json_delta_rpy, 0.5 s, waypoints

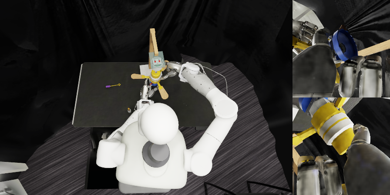R 560 -19 287, -20 67 -72, -96 -26 2, 90, tips -55 -50 201, -53 -156 200, -17 -80 100, 3 -81 93, 21 -87 83. L 541 15 165, 71 -71 2, 71 71 -3, 85, tips -48 57 200, -48 157 199, -13 80 100, 8 81 93, 26 87 83. Camera 1 43 1275, 35 2 -94, 9 -100 1

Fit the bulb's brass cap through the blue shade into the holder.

{"right": {"position": {"x": -0.1, "y": 0.0, "z": 0.0}, "rotation": {"roll": 0.0, "pitch": 0.1, "yaw": 0.0}, "grip": 1.00, "index": {"index_x": 0.4, "index_y": 0.8, "index_z": 0.2}}, "left": {"position": {"x": -16.4, "y": 25.5, "z": 10.9}, "rotation": {"roll": 0.3, "pitch": 0.2, "yaw": 0.0}, "grip": 0.92, "thumb": {"thumb_x": 0.0, "thumb_y": 0.1, "thumb_z": 0.0}, "index": {"index_x": 0.1, "index_y": -0.2, "index_z": 0.0}, "ring": {"ring_x": 0.0, "ring_y": 0.1, "ring_z": -0.1}}}
